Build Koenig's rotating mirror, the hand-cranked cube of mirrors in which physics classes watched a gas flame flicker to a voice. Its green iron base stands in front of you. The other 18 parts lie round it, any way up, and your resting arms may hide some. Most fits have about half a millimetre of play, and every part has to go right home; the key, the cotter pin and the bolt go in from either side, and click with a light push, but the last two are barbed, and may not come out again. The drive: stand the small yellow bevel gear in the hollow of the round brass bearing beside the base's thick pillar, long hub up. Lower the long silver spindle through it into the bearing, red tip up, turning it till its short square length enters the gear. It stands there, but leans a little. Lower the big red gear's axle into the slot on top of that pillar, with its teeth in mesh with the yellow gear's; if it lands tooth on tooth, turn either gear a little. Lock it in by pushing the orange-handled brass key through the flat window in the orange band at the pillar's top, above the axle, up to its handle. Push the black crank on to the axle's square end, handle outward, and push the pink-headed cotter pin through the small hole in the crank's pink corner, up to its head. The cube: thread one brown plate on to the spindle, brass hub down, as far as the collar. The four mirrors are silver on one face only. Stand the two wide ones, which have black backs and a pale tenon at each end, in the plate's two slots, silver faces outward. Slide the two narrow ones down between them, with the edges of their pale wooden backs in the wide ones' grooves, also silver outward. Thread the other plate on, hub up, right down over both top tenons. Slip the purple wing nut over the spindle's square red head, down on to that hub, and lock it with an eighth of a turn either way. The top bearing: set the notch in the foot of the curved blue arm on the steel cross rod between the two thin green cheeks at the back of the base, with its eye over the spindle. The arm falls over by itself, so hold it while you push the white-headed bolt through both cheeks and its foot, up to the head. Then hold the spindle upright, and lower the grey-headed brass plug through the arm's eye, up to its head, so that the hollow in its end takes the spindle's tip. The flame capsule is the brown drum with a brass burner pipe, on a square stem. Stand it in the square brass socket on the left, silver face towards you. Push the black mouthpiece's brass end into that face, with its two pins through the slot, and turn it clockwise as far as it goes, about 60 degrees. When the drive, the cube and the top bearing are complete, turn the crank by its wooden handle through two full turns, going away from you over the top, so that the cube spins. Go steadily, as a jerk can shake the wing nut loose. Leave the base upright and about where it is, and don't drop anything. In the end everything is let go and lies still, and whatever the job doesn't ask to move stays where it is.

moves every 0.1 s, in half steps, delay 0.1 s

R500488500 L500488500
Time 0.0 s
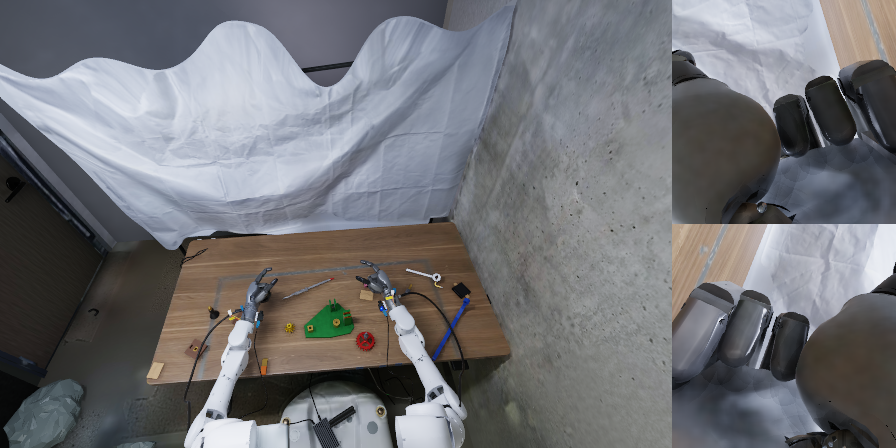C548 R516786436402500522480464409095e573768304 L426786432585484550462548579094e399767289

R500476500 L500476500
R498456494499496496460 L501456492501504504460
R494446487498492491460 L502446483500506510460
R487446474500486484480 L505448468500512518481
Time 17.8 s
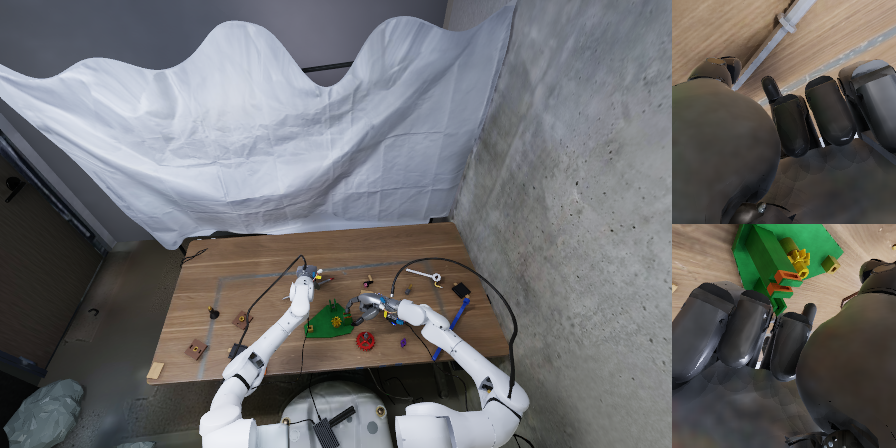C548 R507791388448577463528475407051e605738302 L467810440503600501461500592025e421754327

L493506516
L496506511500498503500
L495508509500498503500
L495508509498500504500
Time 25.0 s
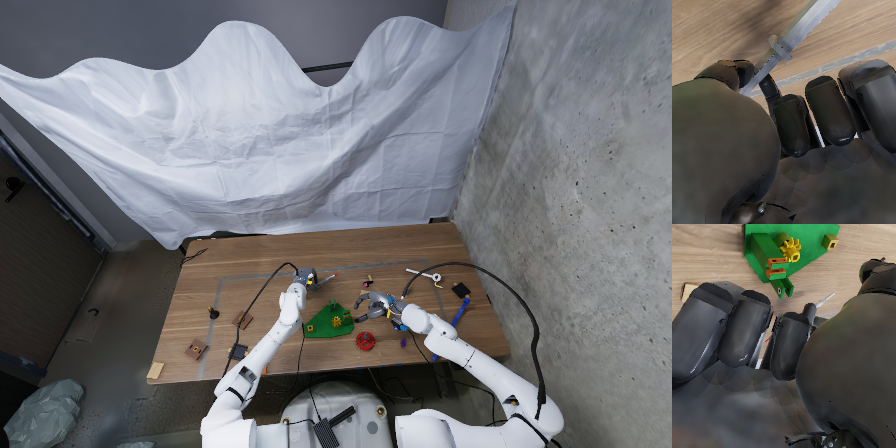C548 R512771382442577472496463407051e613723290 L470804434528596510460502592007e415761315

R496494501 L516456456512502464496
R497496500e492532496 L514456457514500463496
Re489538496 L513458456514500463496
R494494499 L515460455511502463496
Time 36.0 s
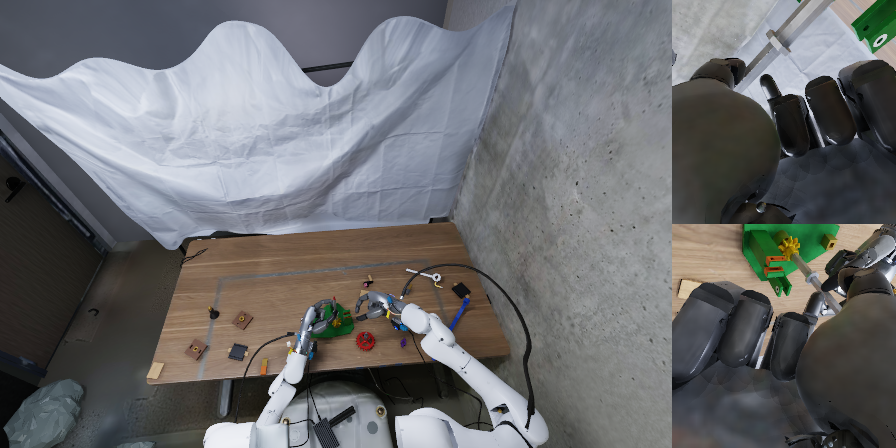C548 R511771382444578473499467406021e609736288 L489786396593500536464505593018e425776268

R517536499516476485500 L443506484
R517540496515474483500e501498502 L453506487
R519542495515474483500e497506503 L475504492
R514536499516476485500 L492502496
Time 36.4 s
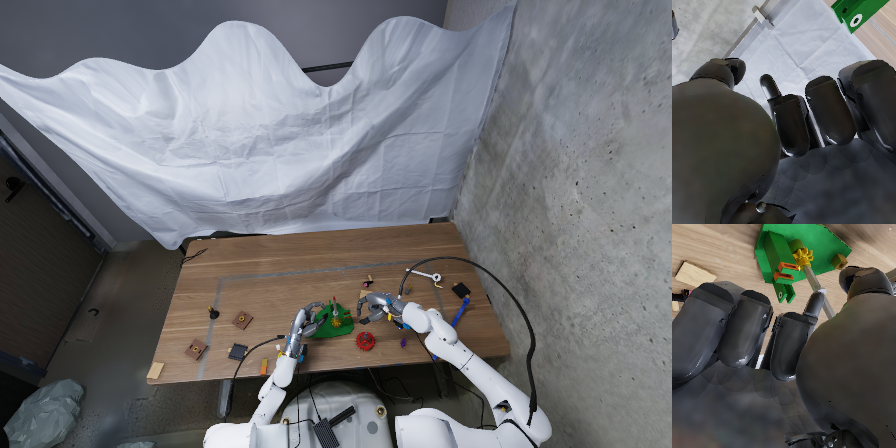C548 R514777381458587474513477404021e610733288 L480786394593501536464505593018e420775265

R516534500517474483500
R517536499517474483500
R518536500517474483500e494514508 L499504498
R517534502517474483500e489524506 L499504498
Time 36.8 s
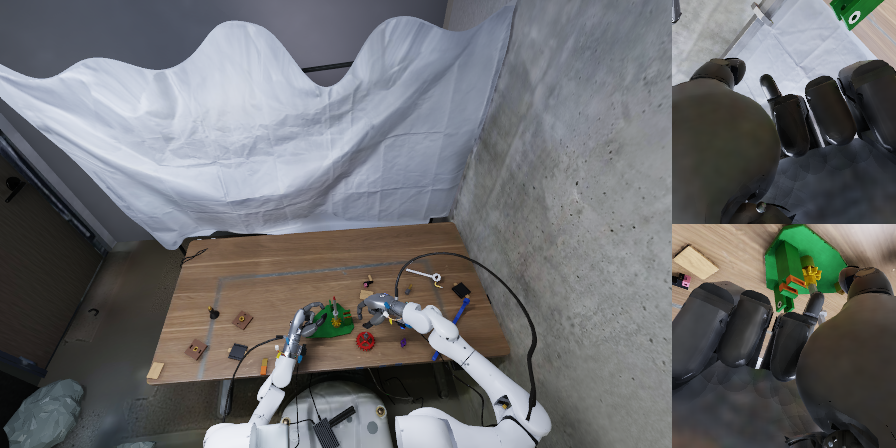C548 R517784381474594479529487405021e610732290 L480786393593501536464504593018e420775265

R511532501517474486500
R514530501517474486500
R516530500517476486500
R514526501516480487500e492514509
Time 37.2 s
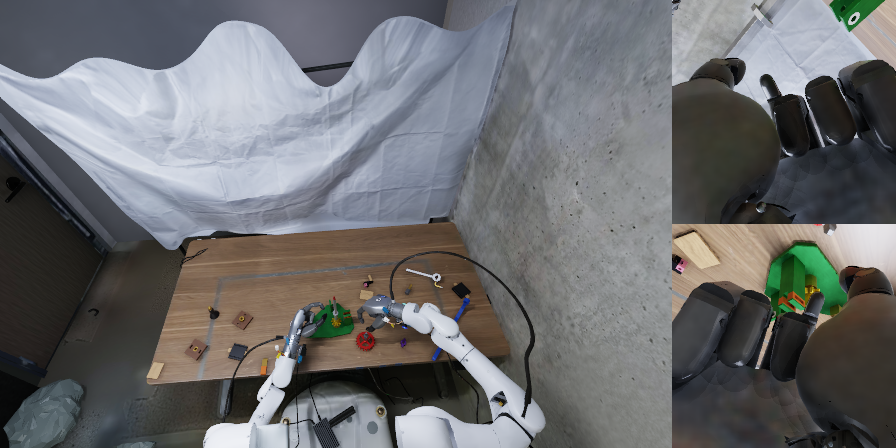C548 R519790380487598487546495411021e609735292 L480786393593501536464505593018e420775265

R510520502511484491500e489520506
R507516502508488494500
R508514504508488494500
R506514501508488494500
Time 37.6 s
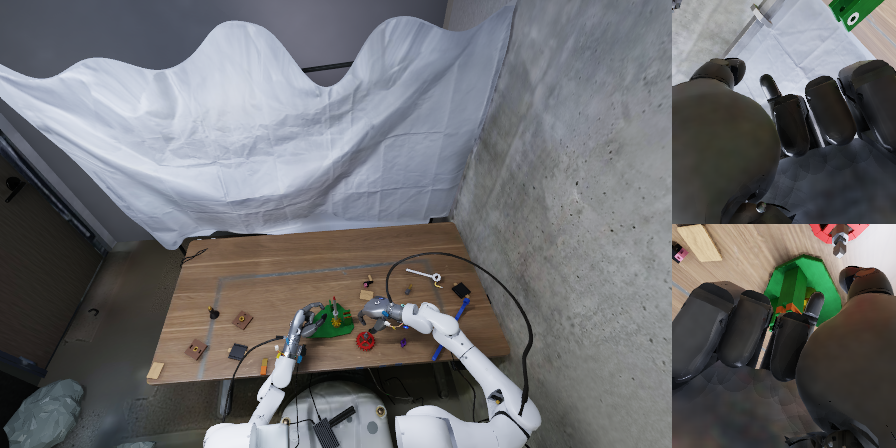C548 R521794380495600494555498417021e608737294 L480786393593501536464505593018e420775265

R507512502508490494500
R506512501508492494500
R506512501505492493500e494512502
R504506499502494496500e494512502
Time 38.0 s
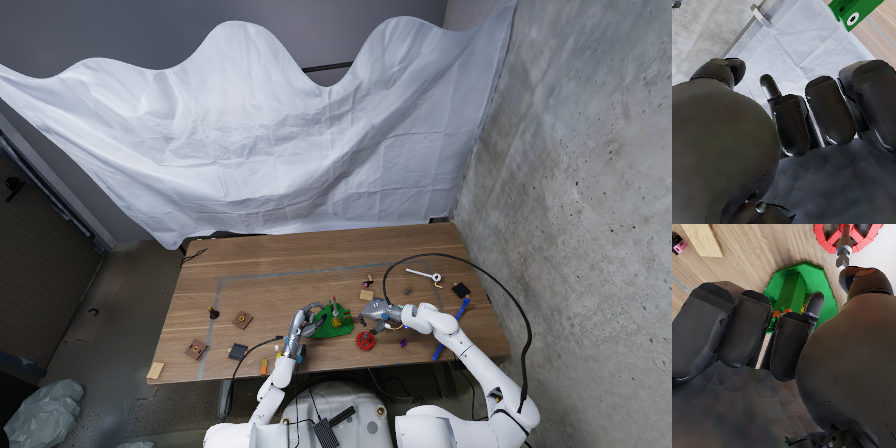C548 R522797380500600499561499421021e607737295 L480786393593501536464505593018e420775265

hold
R503500503
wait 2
R500508500
R496514498
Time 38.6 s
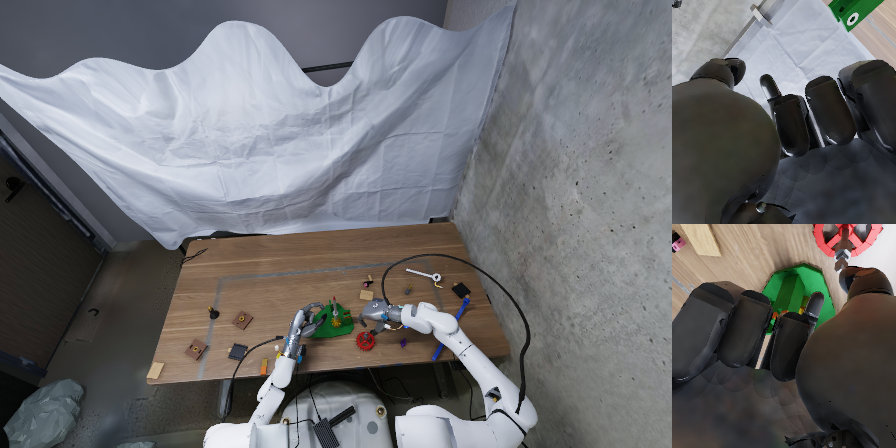C548 R522797380501600500562499422021e607738295 L480786393593501536464505593018e420775265

R491524495
R488530494
R491526495
R495522497
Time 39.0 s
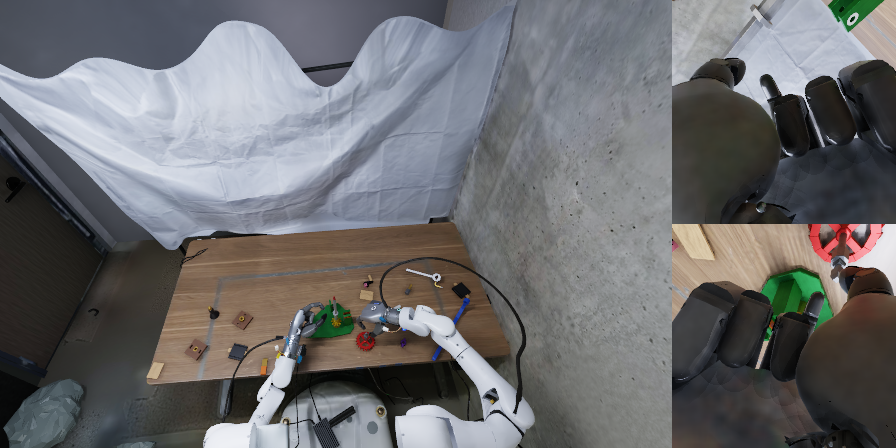C548 R521802379501600500563499422021e606741295 L480786393593501536464505593018e420775265

R499518498
R497518497
R497514497
R497516497500498500493
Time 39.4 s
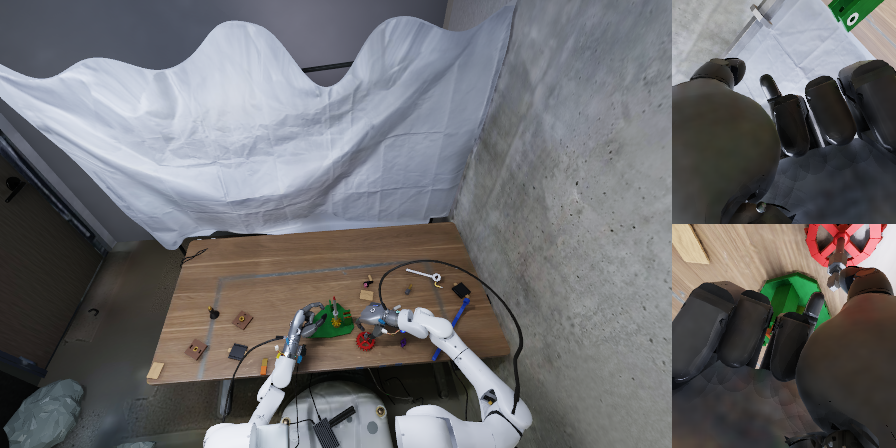C548 R520805379501600500562499422021e605742295 L480786393593501536464505593018e420775265

R499516498500500500493
R500512500
R500508500
R502510499
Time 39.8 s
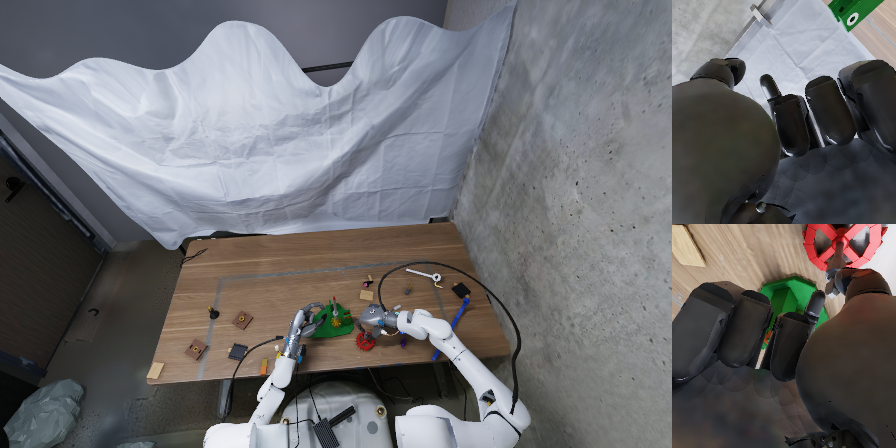C548 R520807379501600501563500422016e604743295 L480786393593501536464505593018e420775265

R500508497500500500485
R500504497500500500485
R500502497497500500495
R500502497497500500495
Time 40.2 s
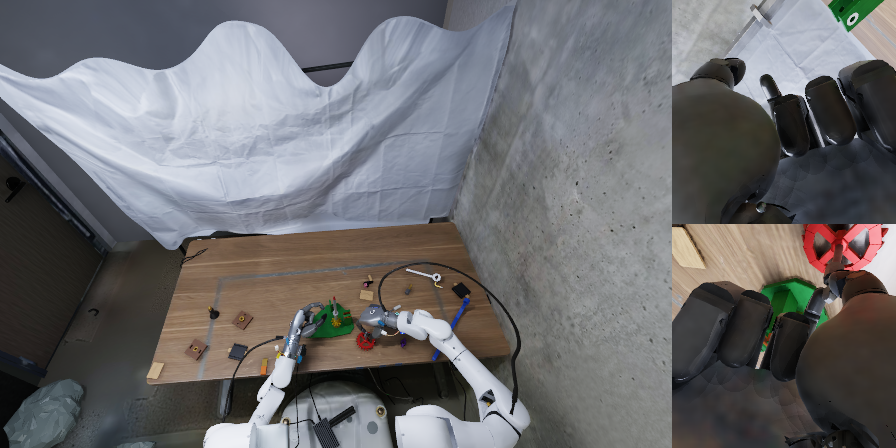C548 R520808379501600500562500422007e604743294 L480786393593501536464505593018e420775265

R500502497500500500495
hold
hold
hold
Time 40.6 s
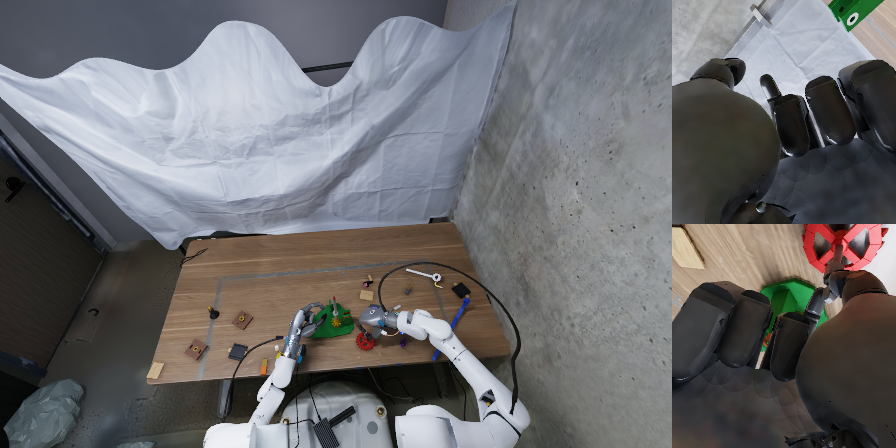C548 R520808379501600500562499422007e604743294 L480786393593501536464505593018e420775265

hold
hold
R499494498 L505508483501500502526
R500486500 L508516465501498502526
R506470498498500501495 L511528444503498503514
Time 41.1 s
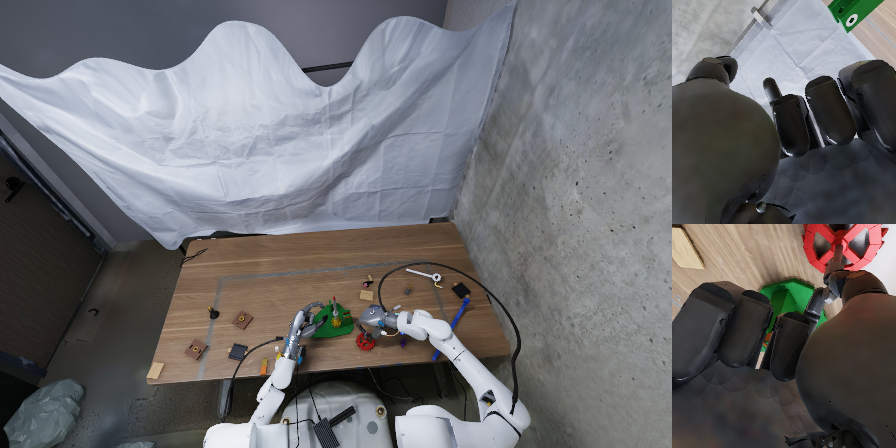C548 R520807379501600500562499422007e605743294 L480787392593501537463504593036e420775263

R513460494497504503495 L517532432503498503500
R515464496 L518528439501500504500
R529468484489510506495 L514524447
R543466473480518511495 L512518454501498502500
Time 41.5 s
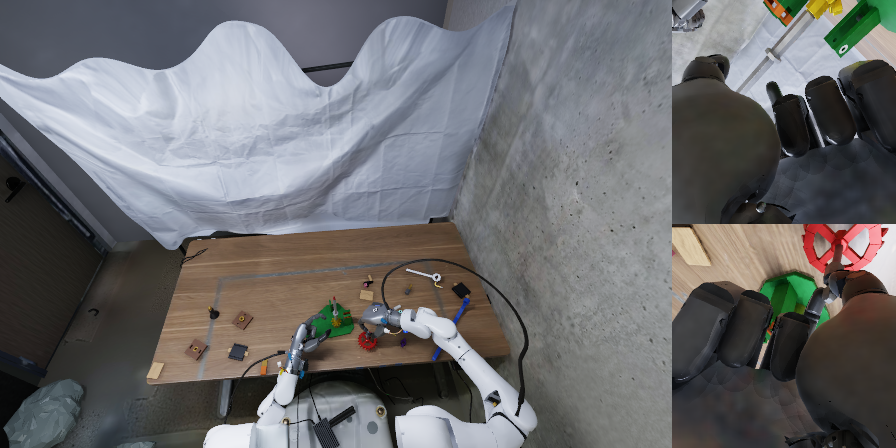C548 R522801377499600497560498420007e607739292 L482793381592503538462502592043e420774256

R555470473476522512495 L510510471
R553478473473524511495e509494454 L507504487
R548480479472526513495e500510456 L503496497
R539476484473528517495 L504496499
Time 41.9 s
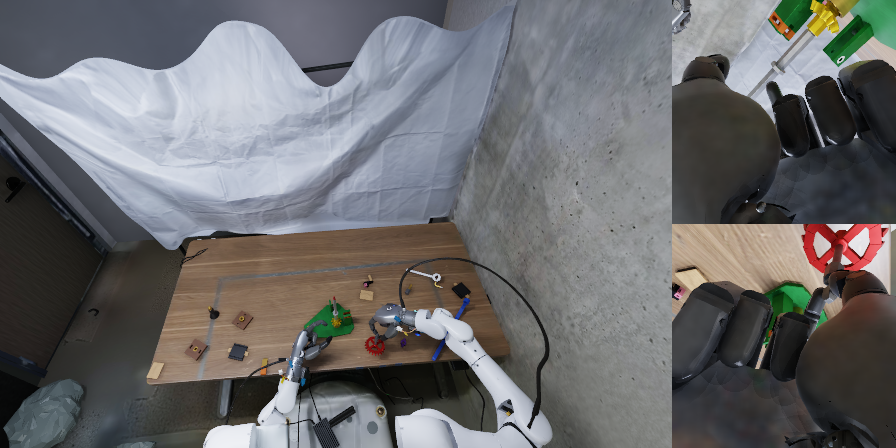C548 R531795372489597480549488413007e610734285 L483795376592504539461501592043e420774253

R535476489474526516495 L504496499
R534478491473526514495 L504496499
R529476494473526514495 L504498499
R524474498474526516495 L504498499
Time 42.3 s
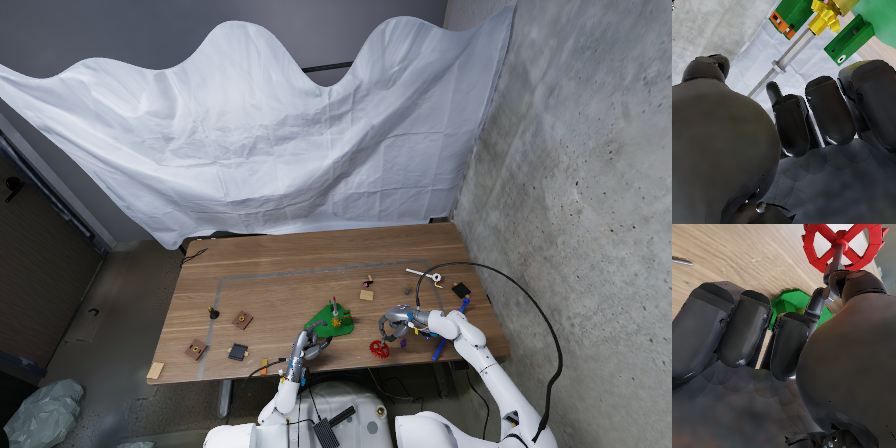C548 R537790369473590465535475409007e610735279 L483795376592504539461501592043e421774253

R518474500474526516495 L503498500
R515476503474526516495 L503498500
R509474505474526516495 L503498500
R505472509474526516495 L503496500
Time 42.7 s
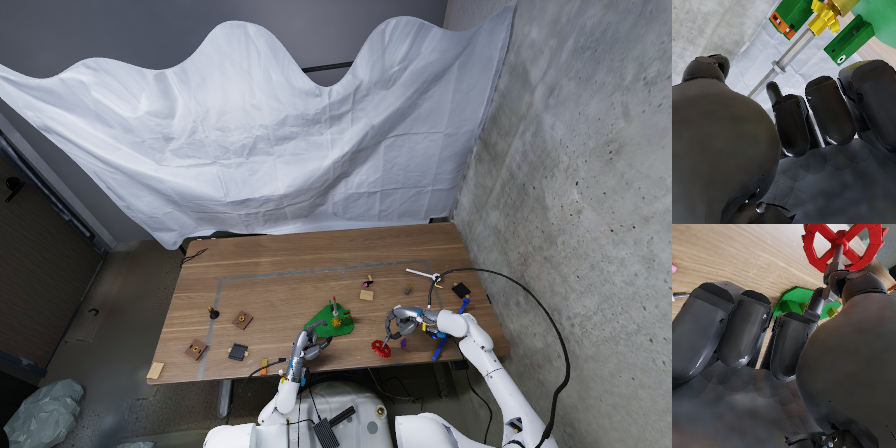C548 R541785369457578456521461410007e610735276 L483795376592504539461501592043e421774253

R500472513474524516495 L503496500
R497472515474524516495 L503496500
R492470519474524516495 L503498500
R488468523474524516495 L502498499
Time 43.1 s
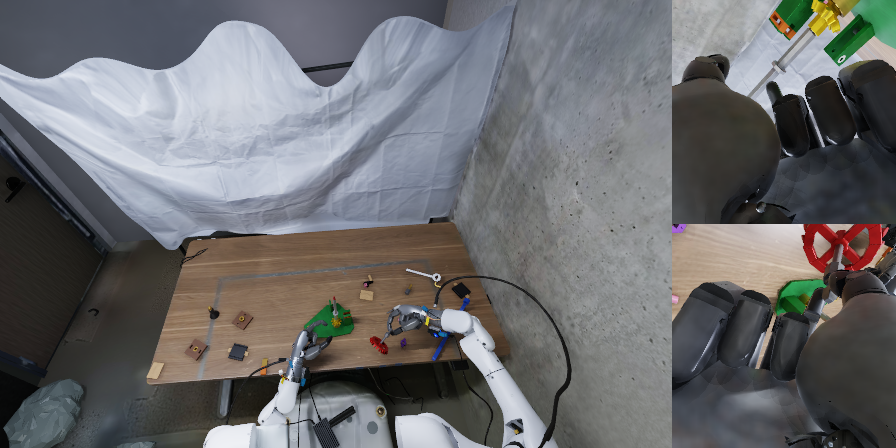C548 R541781371440563451511446417007e610735275 L483795376592504539461501592043e421774253

R483468527476524515495
R480468532476524515495
R474468534476524515495
R472468536476524515495
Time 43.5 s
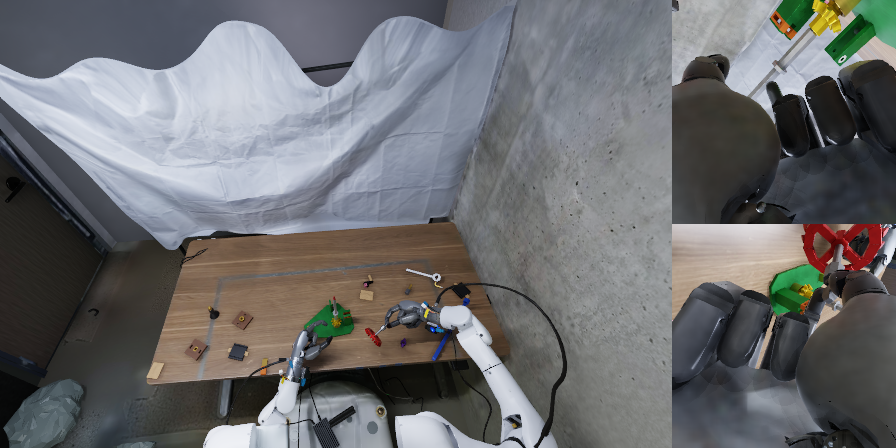C548 R538776376425546452504431428007e610736279 L483795376592504539461501592043e421774253

R468466539476524515495
R463466543476524515495
R458464547477524516495
R455464549477524516495
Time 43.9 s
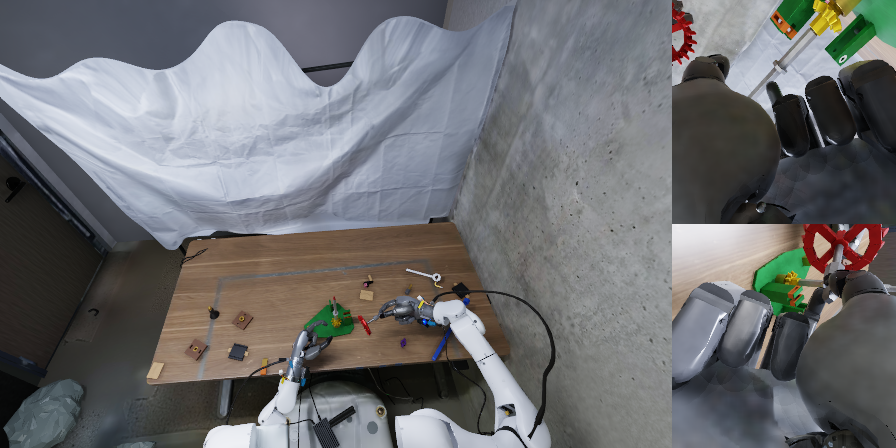C548 R531771383413529460499418442007e608738286 L483795376592504539461501592043e421774253

R450464553477522516495
R446462557478522518495
R463468543489514512495
R462470542490512510495e475516549
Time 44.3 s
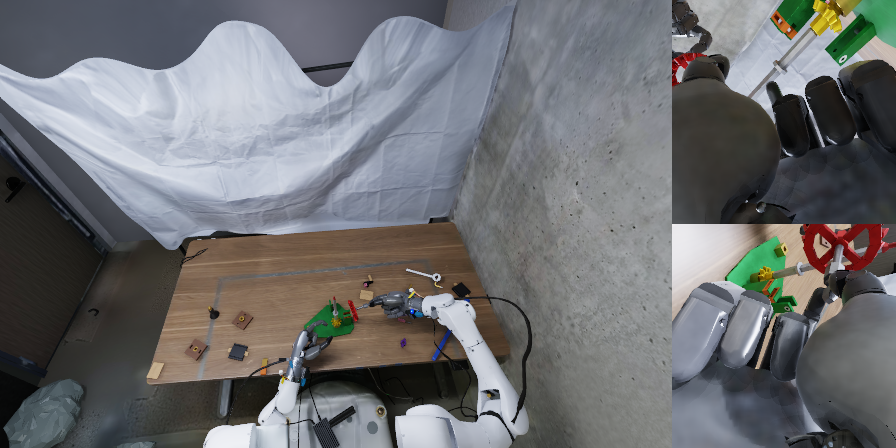C548 R523767392406514470500410457007e603744297 L483795376592504539461501592043e421774253

R455474549483516511495e465518559
R462480539488512510495
R470494532494508508495
R473512530495508507495e491502520
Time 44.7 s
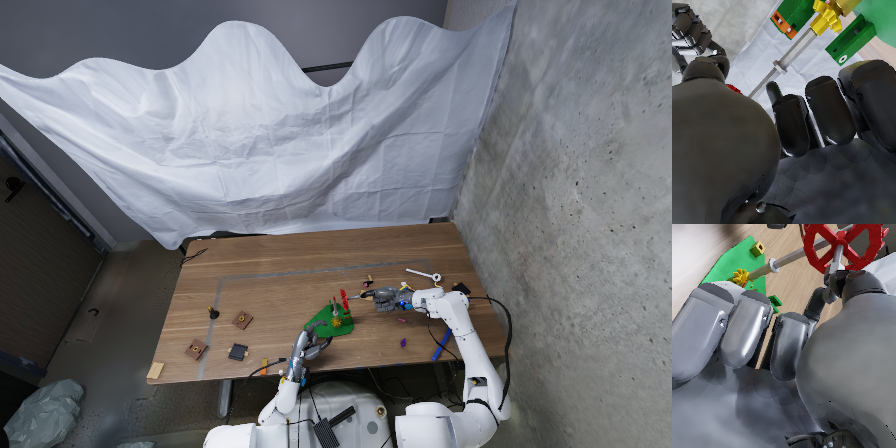C548 R516765399403506478502406465007e597748305 L483795376592504539461501592043e421774253

R478534518495504504495e508488504
R495554509
R501566502
R497568497
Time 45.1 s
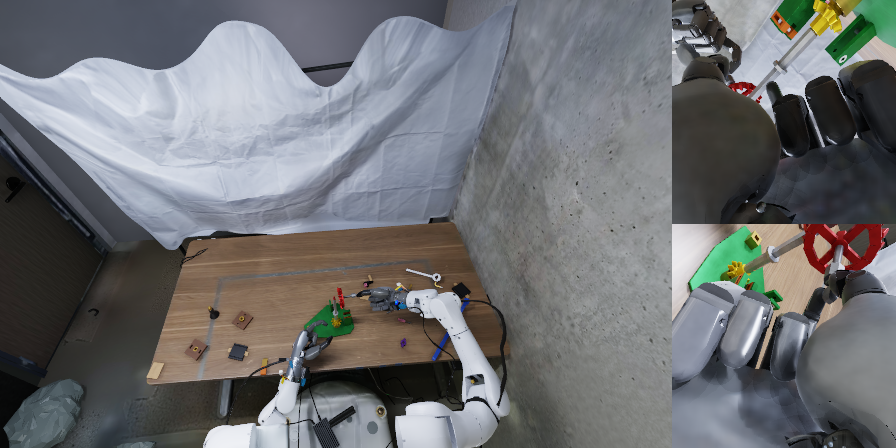C548 R513772402402505481502406467007e597748306 L483795376592504539461501592043e421774253

R497566497e507500487
R499564498e504500489
R502542499
R500536497
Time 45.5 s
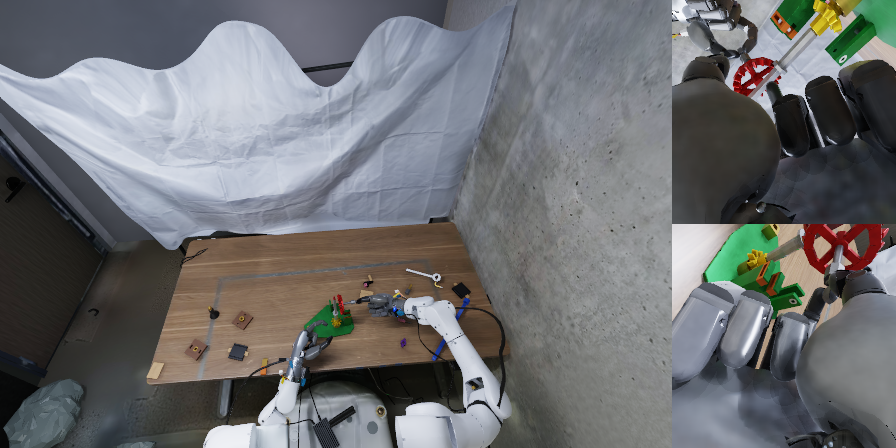C548 R512784402402505480502405467007e597749304 L483795376592504539461501592043e421774253

R498532501
R499540498
R497522500
R498516501
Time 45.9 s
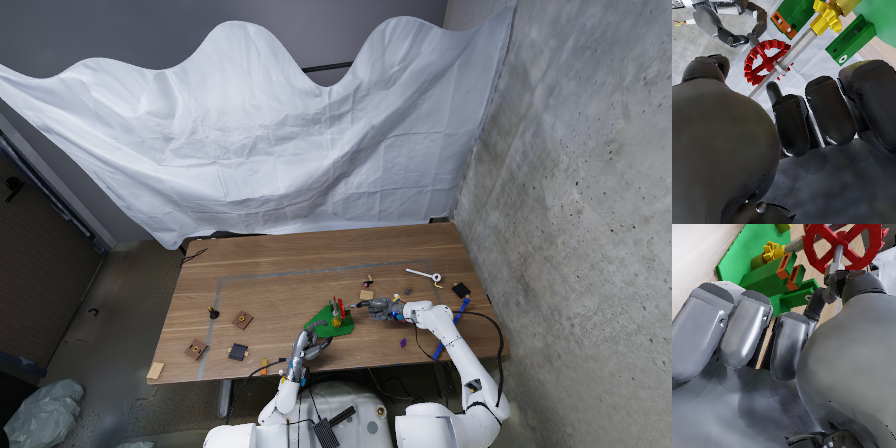C548 R513791402402505480502405468007e597750303 L483795376592504539461501592043e421774253

R498514501
R498516501
R498518501
R498514501
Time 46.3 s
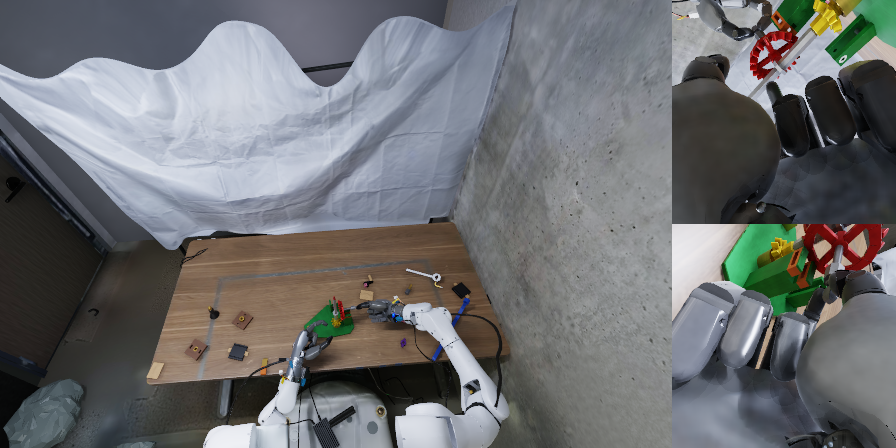C548 R513795402402505480502405468007e596751302 L483795376592504539461501592043e421774253

R498508501
R500508503
R500510503
R500508503
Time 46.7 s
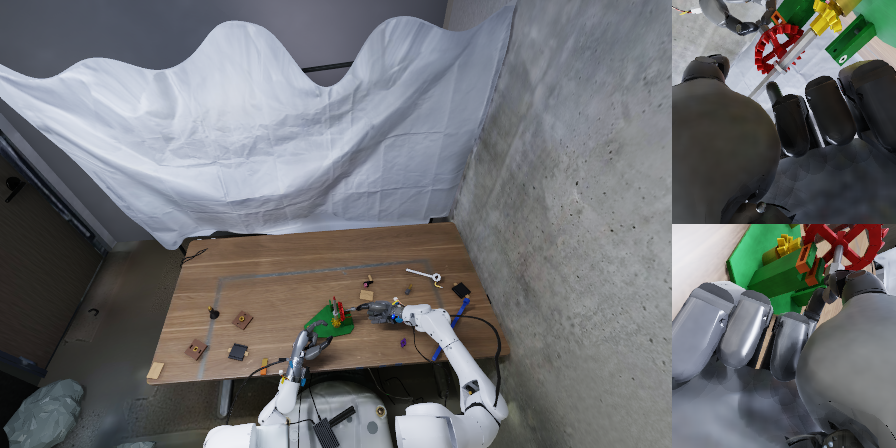C548 R513798401402505480502405468007e596752302 L483795376592504539461501592043e421774253

hold
R500496503
R500496503
R500496503
R500496503
R500496503
R500496503
R500496503
R500496503
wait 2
R497500500500498503495
R499504498
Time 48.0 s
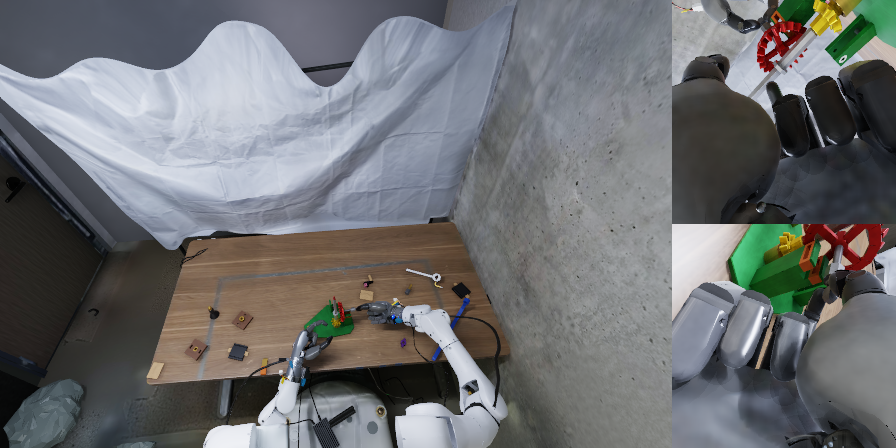C548 R512798402402504480503405468007e595752302 L483795376592504539461501592043e421774253

R499514496500496503495
R498516494
R497514497
R499512498
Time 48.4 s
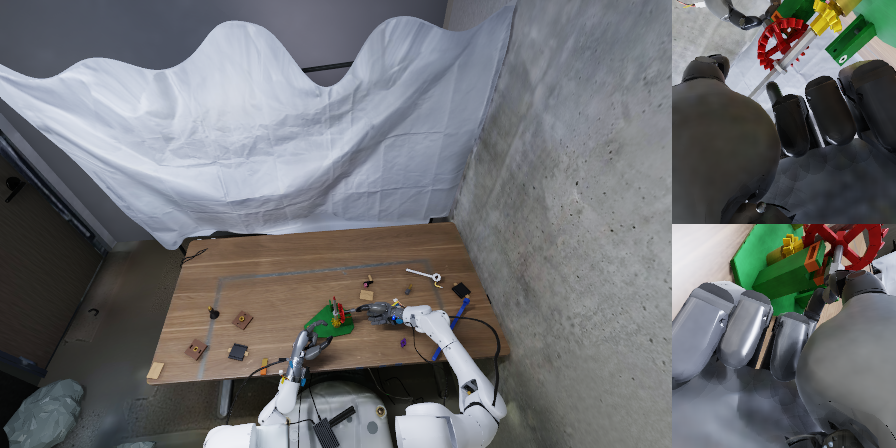C548 R512800401402502478505405468007e595752303 L483795376592504539461501592043e421774253

R499514498
R499512498
R499514498
R499514498
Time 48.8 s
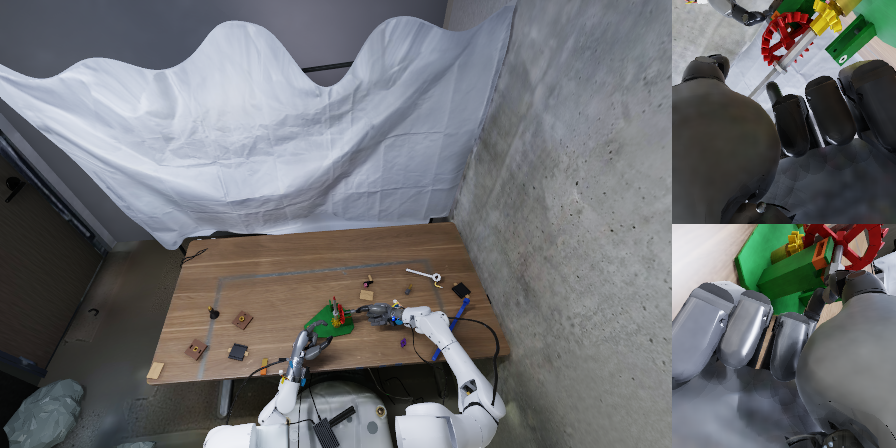C548 R512802401402502478505405468007e594753303 L483795376592504539461501592043e421774253

R499512498
R500514500
R500500500
R500500500
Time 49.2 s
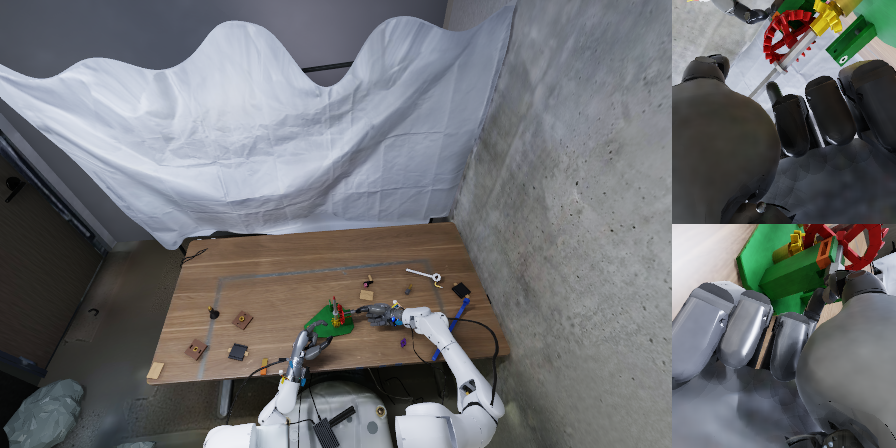C548 R512803401402501478506405468007e594753303 L483795376592504539461501592043e421774253

hold
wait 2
R500502500498500501495
R499506498497498500495
R499512498494498499495
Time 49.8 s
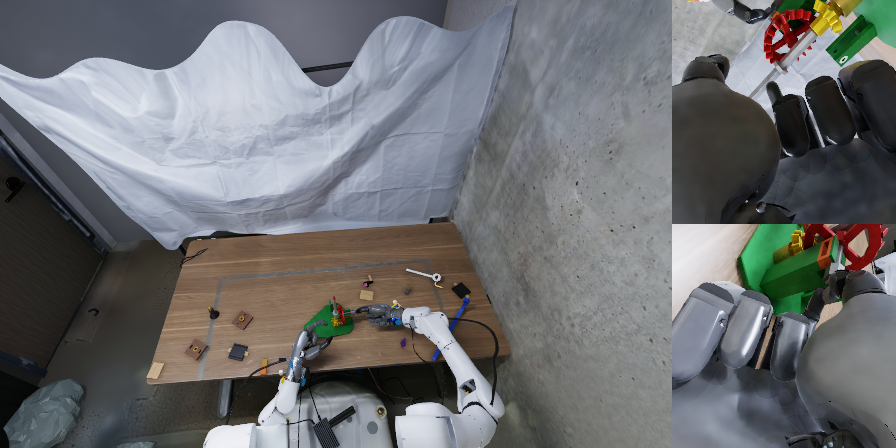C548 R512803401402501478506405469007e594753303 L483795376592504539461501592043e421774253

R499516498
R499514498
R499512498
R499508498
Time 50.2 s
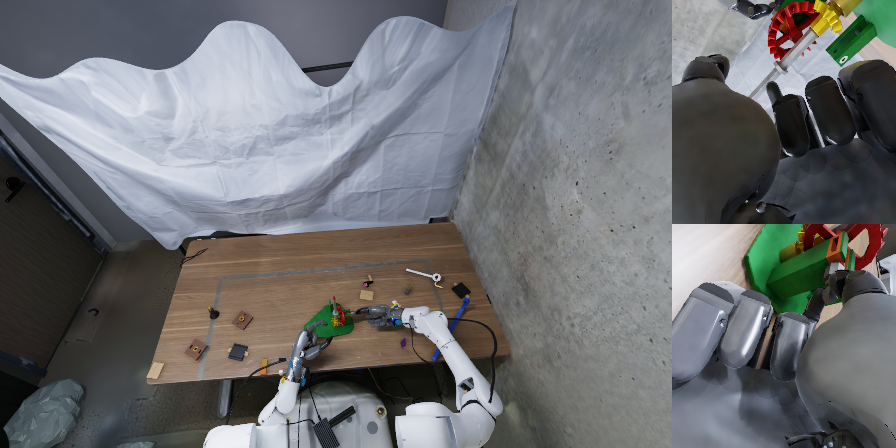C548 R512805401403501477506405470007e593753304 L483795376592504539461501592043e421774253

R499508498
R499504498
hold
hold
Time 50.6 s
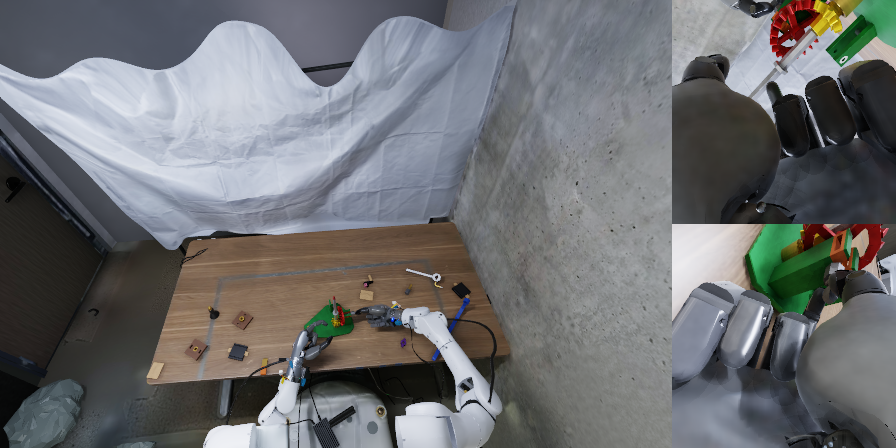C548 R512806401403501477506405470007e593753304 L483795376592504539461501592043e421774253

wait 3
R499502498500500500515
R499502498500500500515
R499502498500500500511
hold
hold
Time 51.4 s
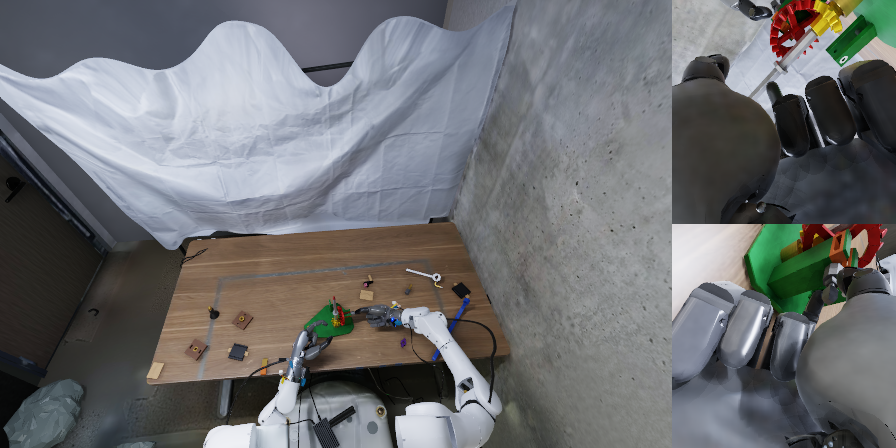C548 R512806401403501477506405470018e593753304 L483795376592504539461501592043e421774253

hold
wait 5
R508500501 L496500498504504505490
R515500503 L491502495505506509490
R538500508 L477508493510512518500
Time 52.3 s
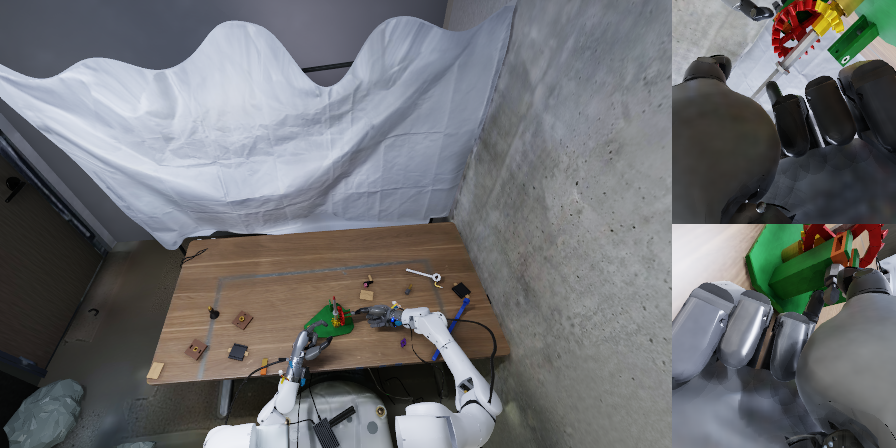C548 R512806401403501477506405470018e593753304 L483795375593505538462499593038e419773254

R557500513 L467508488515516524500
R559498516 L457510488518518529500
R551496515 L457512488520518530500
R529496510 L456512490520518530500
